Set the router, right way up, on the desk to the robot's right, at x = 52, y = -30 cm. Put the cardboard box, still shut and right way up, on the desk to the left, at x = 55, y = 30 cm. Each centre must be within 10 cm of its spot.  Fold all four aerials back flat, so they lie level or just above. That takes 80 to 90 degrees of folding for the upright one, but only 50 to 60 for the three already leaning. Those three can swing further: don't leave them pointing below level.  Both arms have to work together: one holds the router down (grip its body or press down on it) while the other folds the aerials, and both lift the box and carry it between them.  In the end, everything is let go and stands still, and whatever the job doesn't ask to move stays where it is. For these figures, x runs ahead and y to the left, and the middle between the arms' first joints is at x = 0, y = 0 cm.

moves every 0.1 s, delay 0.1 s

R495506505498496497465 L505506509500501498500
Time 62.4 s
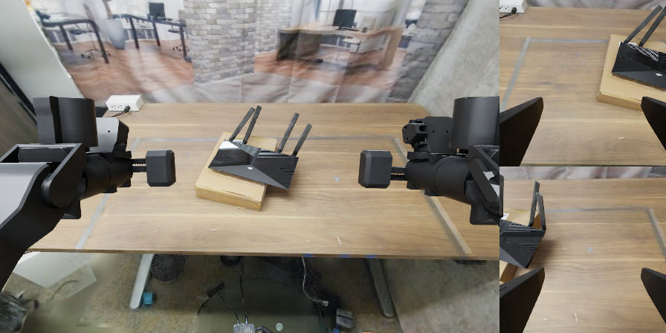C546 R569587335499564577600503499087 L443588336501564576600498500087

R491513510496491494465 L510511519501502496500
R485521516493485491480 L516518530501504494500
R482524520492482490500 L519522538502505492500
R477530525491478488500 L522526544502506491500
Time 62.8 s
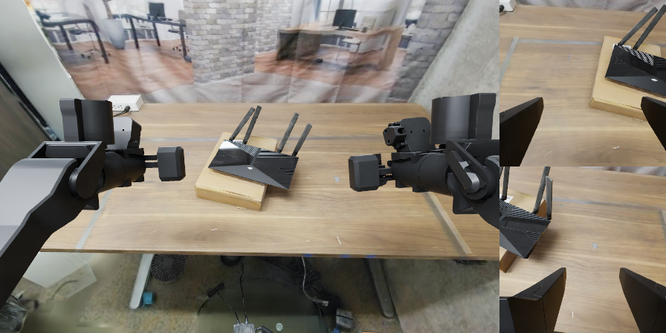C546 R564593340494569572599495513050 L447593345507564577600492497086

R476533527491475487500 L524527547501506490500
R474535528491474487500 L525527548501506490500
R474534528491474488500 L525526548501506490500
R475533528492474489500 L524527548501505490500
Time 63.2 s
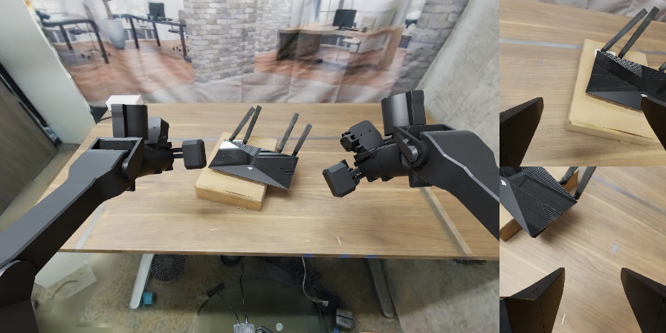C546 R553609352483581556584482551050 L458607365524560576597477489086

R475534528492473490500 L525527549501505490500
R475534527493473491500 L525526548501506490500
R475532527494474492500 L524525548500506490500
R478527524495478494500 L522523544500505491500
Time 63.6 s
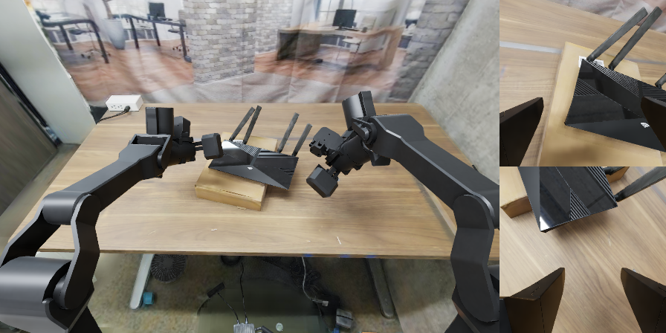C546 R545621361476588541561481577050 L467618382535556575592465483086

R482524520495481495500 L520521539500505493500
R487517515497485497500 L516514529500504495500
R490513511498489498500 L511510521500502496500
R494506506499495499500 L506503511
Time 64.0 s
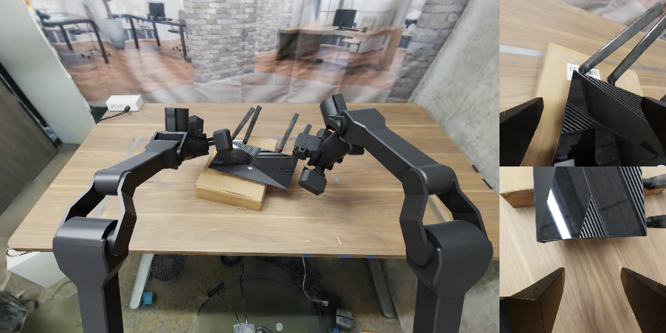C546 R538631369471592529537483591050 L474627397545553572587456478086

R498501502 L502501504
hold
hold
hold
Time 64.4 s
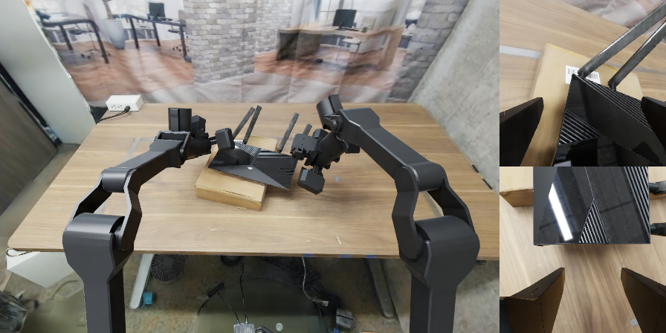C546 R537632369471592528536484592050 L475628398545553572587455479086

hold
L500498500
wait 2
R496509502 L504506499498502500500
R493518504 L508513499496504499500
R492524504 L511518499495504499500
R492523504 L510520499495504499500
R491514504 L510512498497502500500
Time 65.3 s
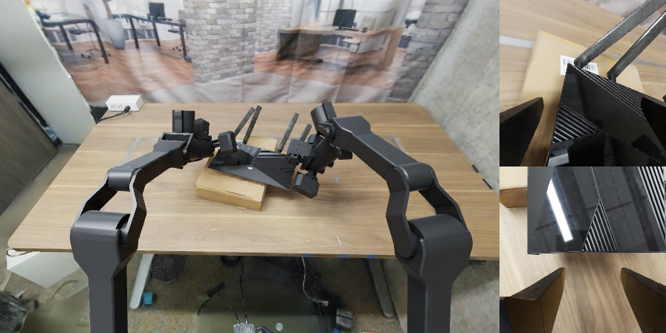C546 R534638370471592528536484592050 L478632397549555567585453477086

R490506504 L511505496
R490501504 L509502496
R492500504 L508502497
R491500503 L509502496
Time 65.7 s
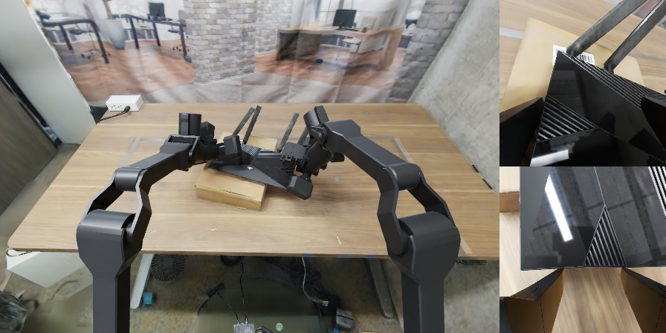C546 R532641372473592527536484592050 L480634397548557567586454477087

R489500503 L511502495
R491497503 L510500495
R491495502 L510499495
R492489501 L510493495499503498500
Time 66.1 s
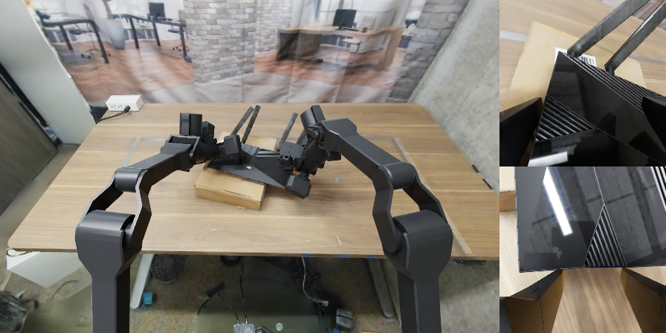C546 R531642372475593527537484591050 L480634397546557569587455479088

R492482501 L509486495499503498500
R492477500 L510481495499503499500
R493475500 L510478495
R493484501 L510487495
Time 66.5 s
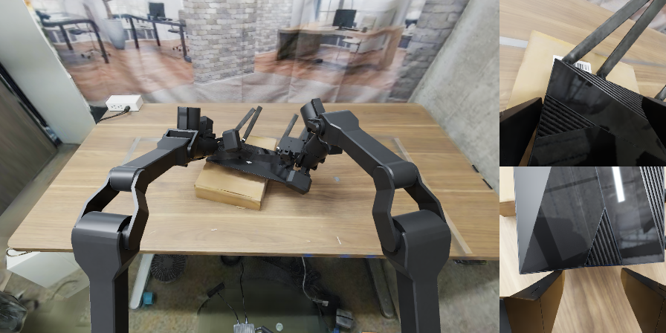C546 R531636372475593526537484592050 L479628397546557568587455480088

R493493501 L510495496
R493498500 L510501496499503499500
R493499500 L510500496
R493498501 L510501496499502498500
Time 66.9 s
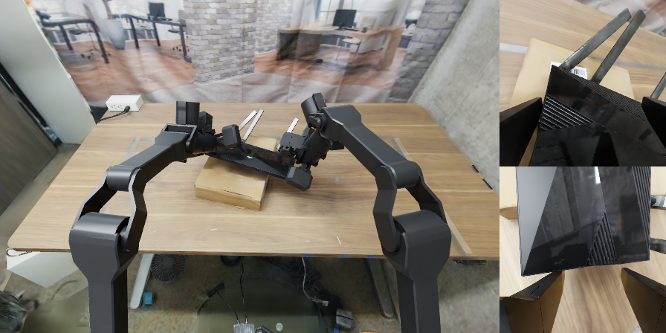C546 R531633372475593527537484592051 L479626397545557569587455480088

R493498501 L510501496499502498500
R493497501 L511502495499503499500
R493498500 L511502495499503499500
R493498501 L511502495499503499500
R493498501 L510501496499503499500
R493498501 L510500496499503499500
R493498501 L511501496499503499500
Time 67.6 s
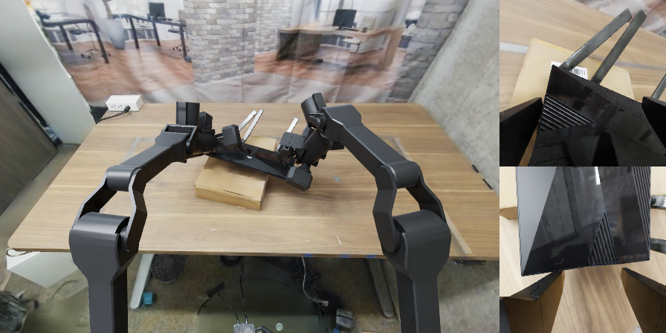C546 R531633372475593527537484592051 L479626397545557569587455480088

R493497501 L511501495499503499500
R493497501 L510501496499503499500
R493497500 L510502496499503499500
R493502500 L510506496499503499500
R493507501 L511511496499503499500
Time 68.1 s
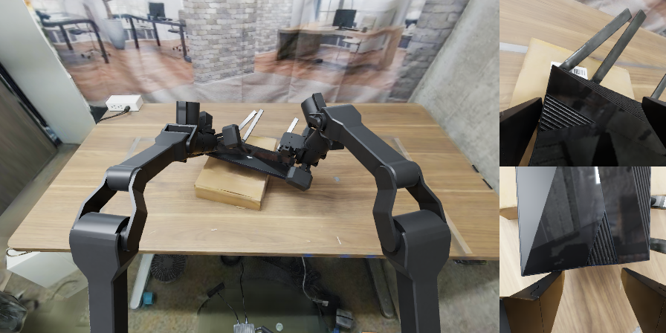C546 R531634372475593527537484592051 L479626397545557569587455480088

R494509501 L511513496499503499500
R494509501 L510514496499503499500
R494509501 L510514496499503499500
R494508502 L510513496499503498500
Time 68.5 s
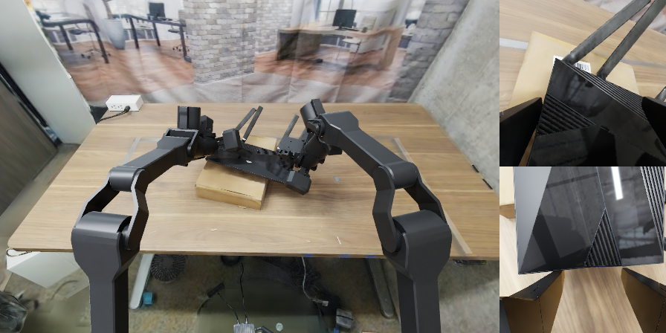C546 R531638372475593527537484592051 L479630397545557569587455479088

R496507500 L508511497499503499500
R497505500 L506509497
R500502499 L503506498499502500500
R504499497 L500504499499501500500
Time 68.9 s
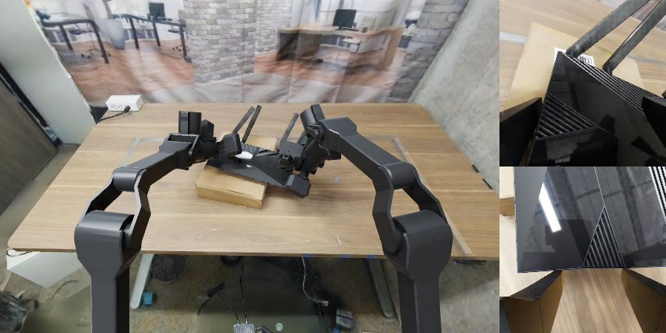C546 R531641372474593527537484592051 L480633397547557568586455478088

R505498497501498502500 L498503501499500500500
R506499497501497503500 L496501502500500501500
R505500498502497505500 L496501502
R504500499502497506500 L496500501
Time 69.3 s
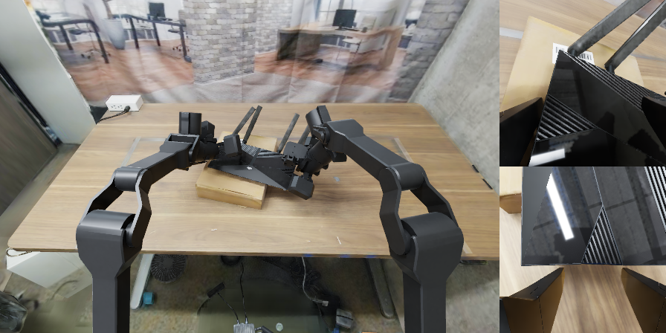C546 R532641371469591527535484592051 L480634397548557566586454478087

R503500499502496506500 L497500501
R503500499502496506500 L497501501
R502500500502497504500 L498501500
L498502501
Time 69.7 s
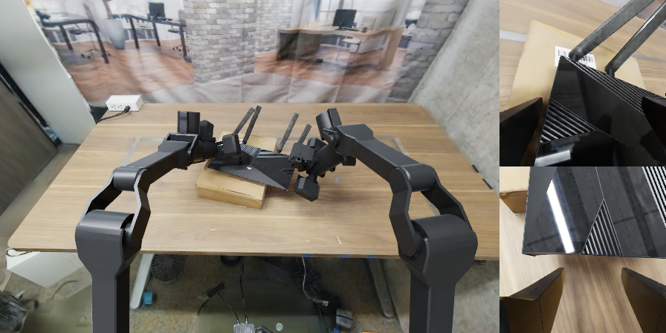C546 R534641371460587528532484593051 L479633397548557567586454477087

hold
hold
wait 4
R495501500 L502501499
R491503501 L504503497499502498500
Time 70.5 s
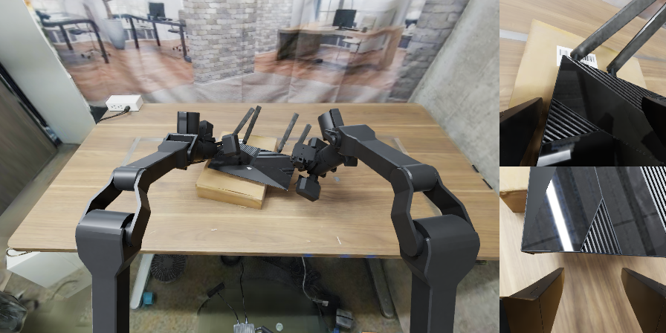C546 R533640371459587529532484594051 L479634397548557566586454477087

R488503502 L506502497500502498500
R490502503 L508501497500502498500
R491501503 L508501497
R491500503 L509500497
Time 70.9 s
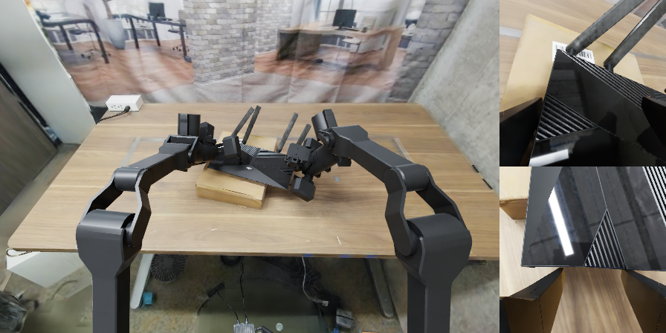C546 R530641372460587529532484593051 L480635397550557566585453476087

R491498503 L510498496
R491496502 L510497496
R491490501 L510491496
R492484500 L510485496
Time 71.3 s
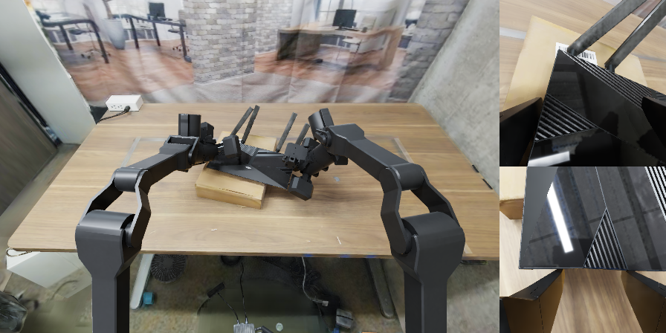C546 R530642372462588528532484593051 L479635397547557567586455478088

R494478500 L510478495
R493474500 L510475495
R494481500 L511483496
R494491500 L511493496
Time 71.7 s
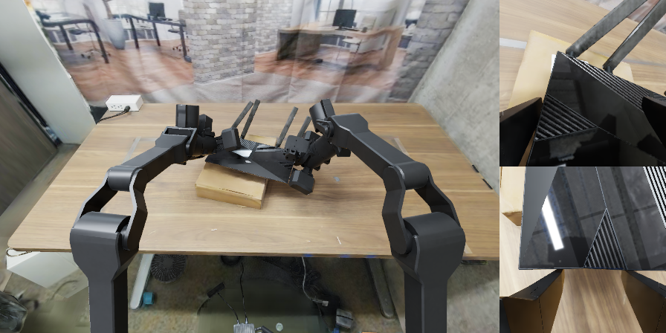C546 R530634372462588528533484593051 L479626397546557568587455479088

R494497500 L511499496
R493498500 L510500496
R493497500 L510499497
R493497500 L510499497
R493497500 L510499496
R493497500 L510499496
R493497500 L510500496
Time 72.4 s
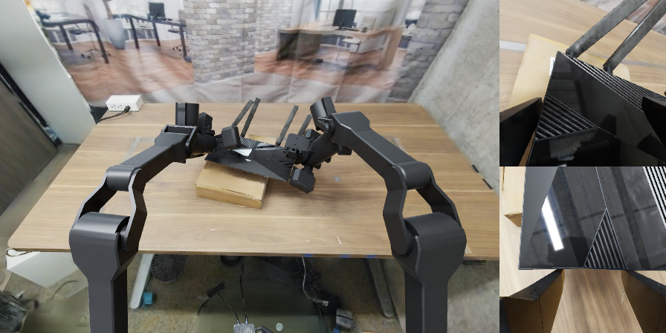C546 R530634372462588528533484593051 L479627397546557568587455479088

R493497500 L510499497
R493497500 L510498497
R493497500 L510498497
R493497500 L510499496
R493497500 L510499496
R507497498 L523499493
R520498495500499500500 L537498490500502498500
R537498492 L553498486500502497500
R545498491500499499500 L561497485501503497500
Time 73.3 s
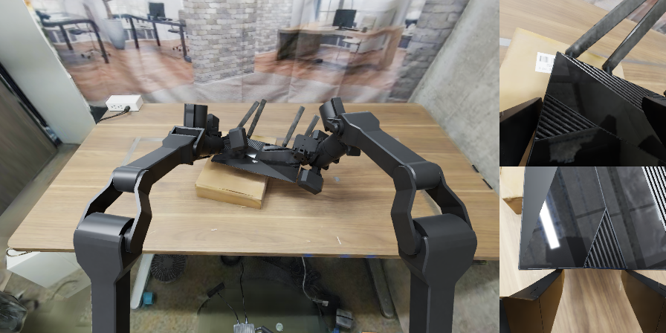C546 R539634370464589527533485593051 L488627395546557568586454479088

R549498490 L565497483501503497500
R549498490500499499500 L566497483501503497500
R549498490500499499500 L565497483501503497500
R549497491500498499500 L566496483501503497500
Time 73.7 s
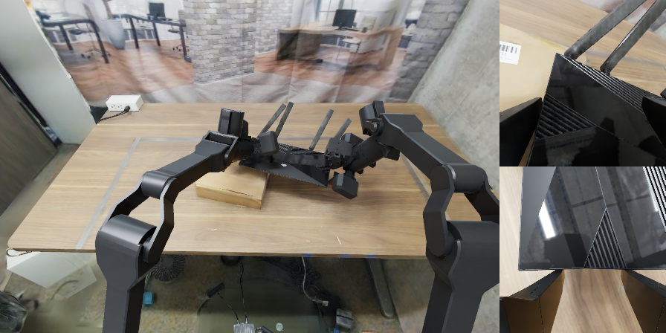C546 R562634366466590527533485593051 L511627390548555569586453478088

R550498491500498499500 L565495482501502497500
R549498491501498499500 L565495481501502497500
R549499491500499499500 L565495481501503497500
R549499491500499499500 L565495481501503497500
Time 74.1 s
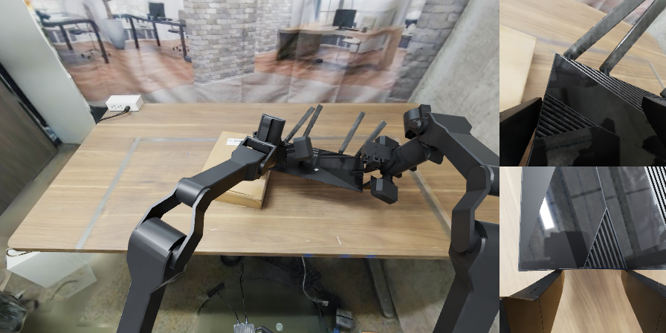C546 R585633362468591527532484593051 L533627386548553570585453477088

R547502493 L562498483501503497500
R544507494500498499500 L559502484501503497500
R533517498 L549513488500503497500
R524525501 L540522491500502498500
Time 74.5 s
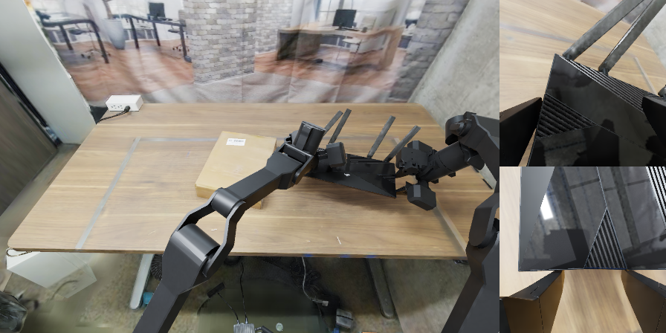C546 R603636359470592526532484593051 L551629382549552570584452476088

R513529503 L530524495
R506527504500499501500 L524522496501502498500
R501523505 L518518497501503498500
R498520506 L515515496501503498500
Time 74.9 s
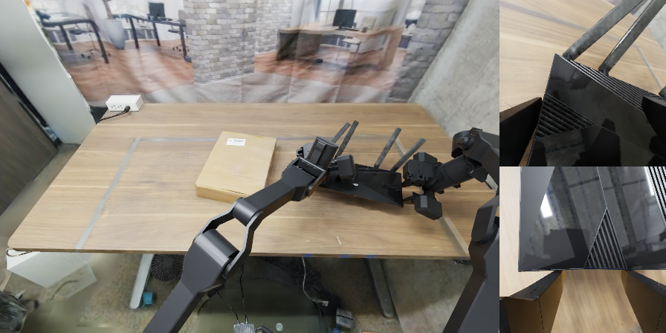C546 R611648359471592526532484593051 L559642383549551570584452477088

R496516505 L513511495500503498500
R495514504 L512509495500503499500
R494511503 L511506494
R493508502 L511504493
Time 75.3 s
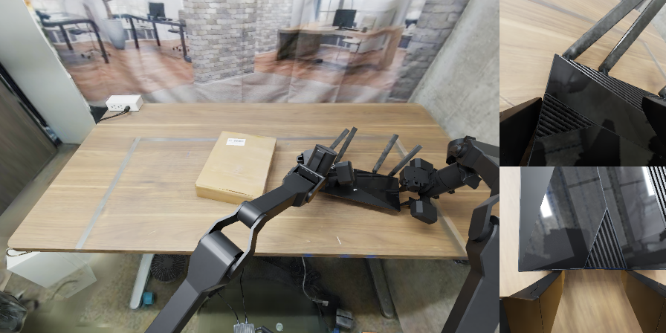C546 R611654360471592526532484593051 L560648383549552570584452476088

R494505502 L510502493501502498500
R495506502 L509502493501502498500
R497504501 L506502494500503499500
R499503500 L504501495499503499500
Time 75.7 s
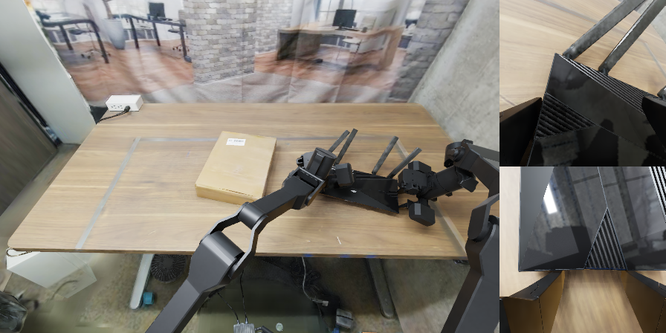C546 R611656360470592526531484594051 L560649383550550571584451476088

R503500499 L500499497
R507499498 L496499498
R508492498500499499500 L494492499
R508486497 L492485501
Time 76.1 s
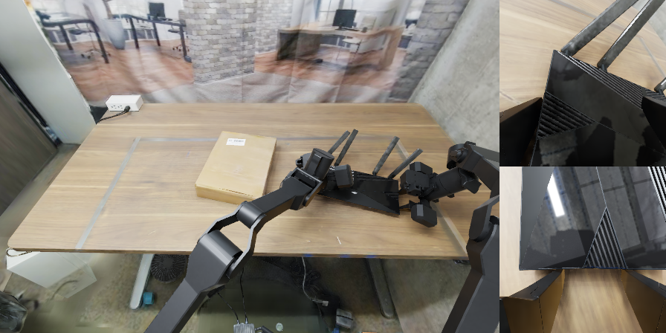C546 R613655359469591526531484594051 L560649382554551567582449473087

R504486501499507498500 L495485497505502506500
R500491504499515498500 L498491491510504513500
R497491507500525499500 L500496486512506518500
R496489508502531499500 L500497485512506519500
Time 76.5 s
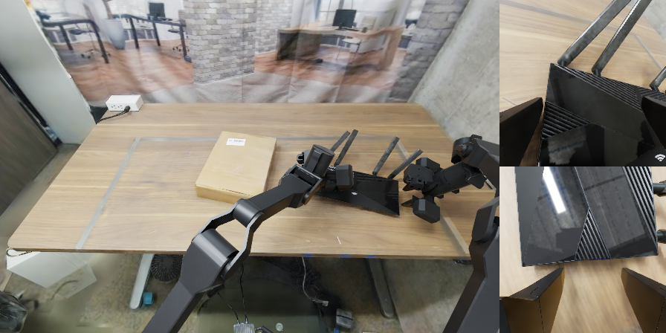C546 R614651360475592528542484589051 L559644380552551569585461465087

R496486509504536500500 L499494486512506519500
R496486509506538502500 L499494486511506520500
R496485510509538505500 L499494486511506520500
R496485510510538506500 L499495486511506520500
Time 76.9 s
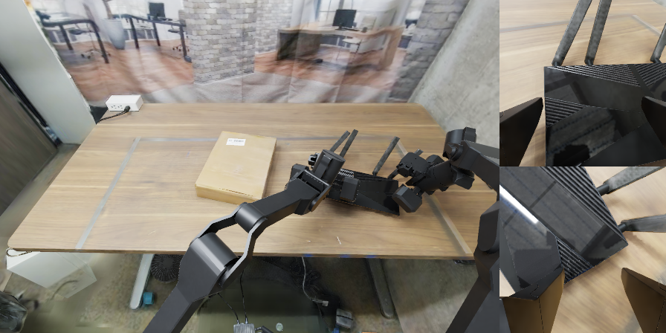C546 R612646364492591542579480558051 L559642374545553572587491452087

R496486510512537508500 L499495486511506520500
R496486509514536509500 L499494487511507520500
R496486509516534512500 L499495488510506517500
R496486509518533513500 L499496489508505515500
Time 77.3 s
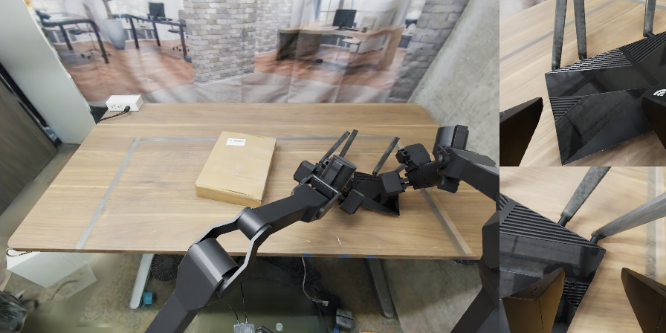C546 R611640368509582556598484508051 L559640369539554575579522443087

R497487507517528513500 L500498494504503509500
R496490506516524512500 L500498499501501503500
R498492505512517510500
R498495504509513508500
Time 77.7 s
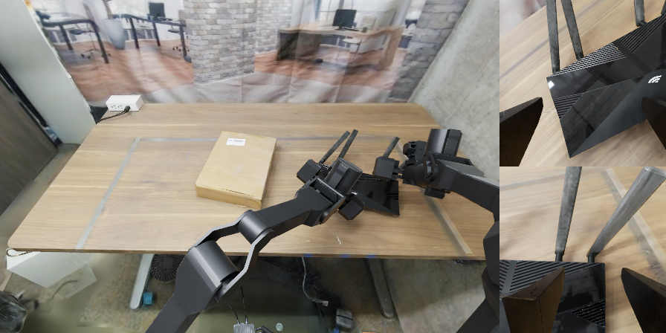C546 R609635371521570568594505465051 L558639367537554576574532441087

R499497502504506504500
hold
hold
hold
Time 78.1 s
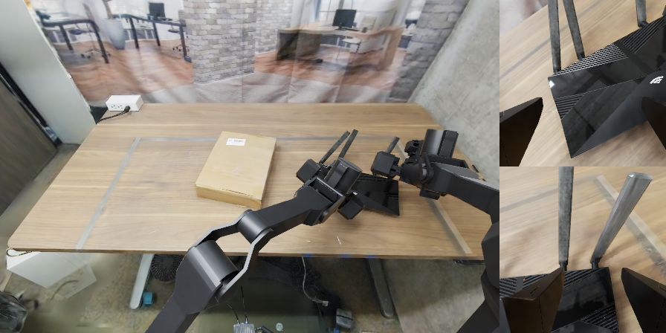C546 R609634372522568569592510461051 L558639367537554576574532441087

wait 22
R500500500500500500489 L500500500500500500460
R500500500500500500489 L500501500500500500460
L500500500500500500460
L499501500500500500460
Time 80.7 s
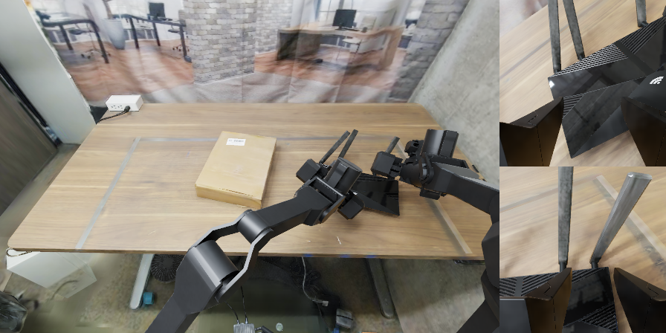C546 R609634372522568569592510461042 L558639367537554576574532441029

L500500500500500500471
L501499499500500500482
L500498500
hold
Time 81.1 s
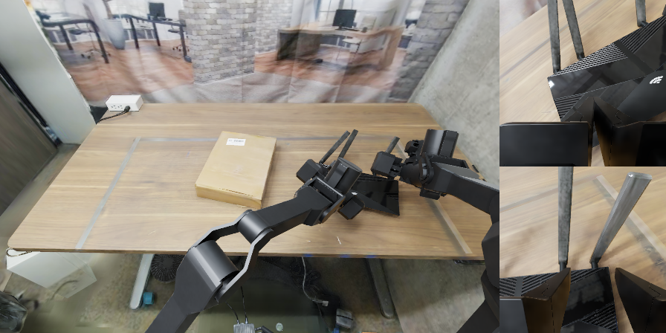C546 R609634372522568569592510461039 L559639367537554576574532441000

hold
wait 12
L501508498501501499500
L501517497502501499500
R501500500 L507518499503502500500
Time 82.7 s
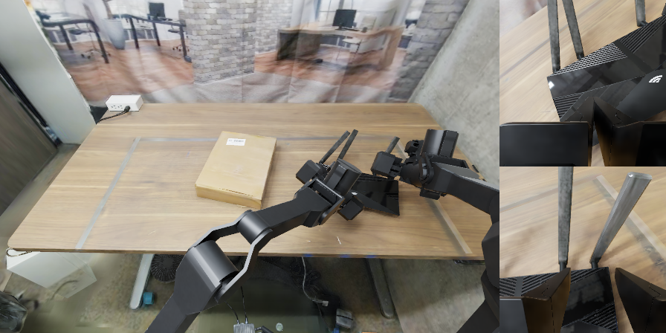C546 R609634372522568569592510461039 L558640366537552576575532442000

R502499501 L512514502504503502500
R503498501 L514510505504503503500
R502498501 L514507506504503503500
R502498503 L509507504503502502500
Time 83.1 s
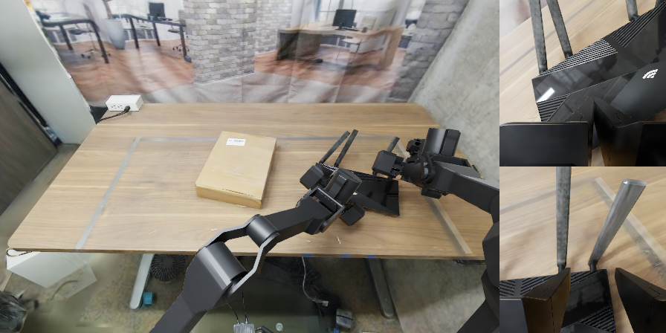C546 R610634372523568570592510461039 L563646367540549577571536440000

R502497506 L505509502
R502497506 L502510500
R502496506 L500509501
R502497506 L500508500
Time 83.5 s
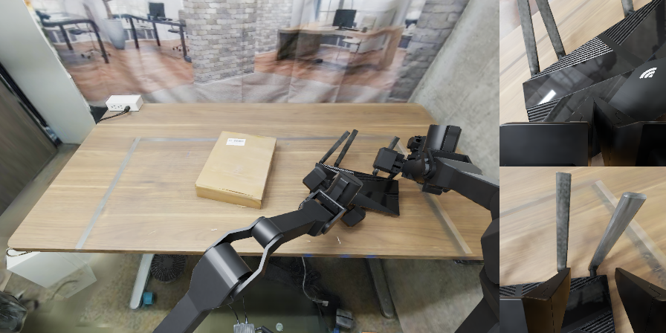C546 R611632374522568569592510461039 L565648368540548578570539440000

R502497507 L500511500
R503496511 L500511500
R504496515 L500510499
R507496524 L499509499
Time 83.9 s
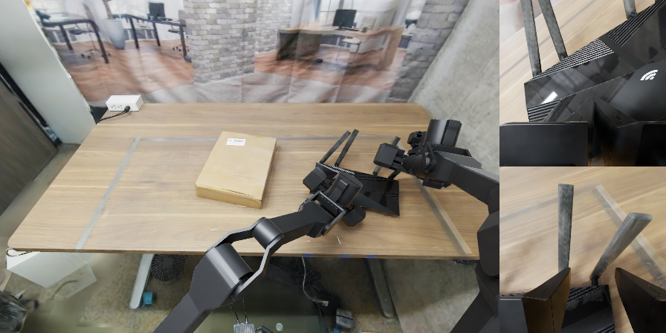C546 R612631379522568569592510461039 L565648369540546579571539441000

R510497531 L499509499
R511501534 L499509499
R511507533501500500500 L499509499
R510513531 L499509499
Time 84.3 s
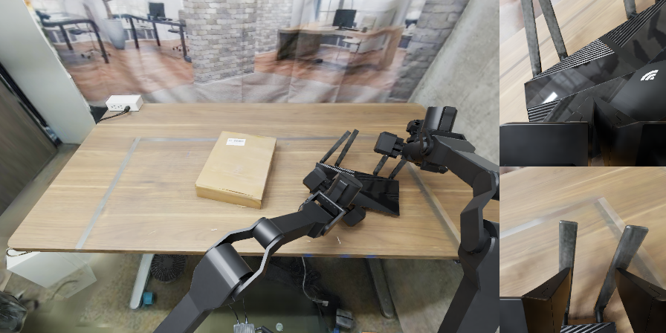C546 R616632391522568570592510461039 L565648369541546579571539441000

R509517530 L499509499
R508522526 L499509499
R508525523 L499509499
R506523516 L499509499
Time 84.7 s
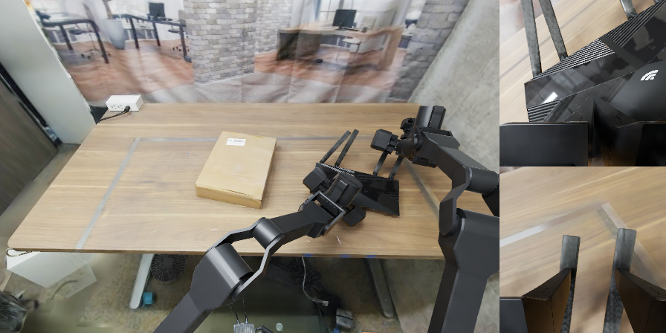C546 R620641402522568570592510461039 L565648369541546579571539441000

R504519511 L499509499
R502516507 L499509499
R501514506 L499509499
R501508503 L499509499
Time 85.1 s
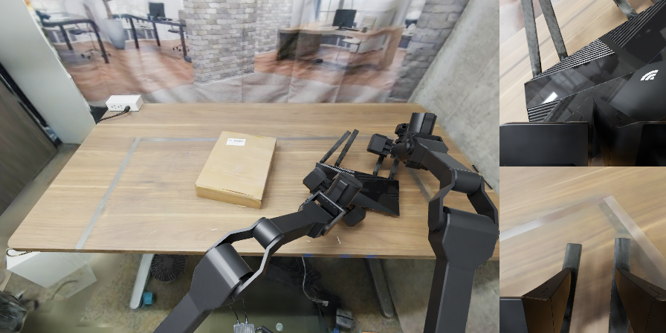C546 R621647405522568570592510461039 L565648369541546579571539441000

R500503501 L499509499
L499509499
L499509499
L499509499
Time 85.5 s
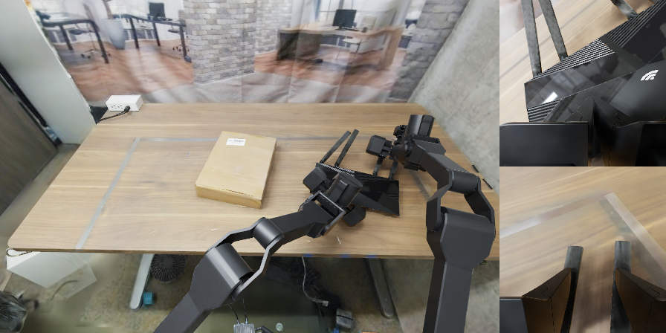C546 R621648405522568570592510461039 L565648369541546579571539441000

L499509499
L499508499
L499508499
L499509499
L499509499
L499509499
L499509499
L499509499
L499509499
R498489493500500499481 L499509499
R497479487500500499481 L499509499
R478475483501494498493 L499509499
R462476481501488496509 L499509499
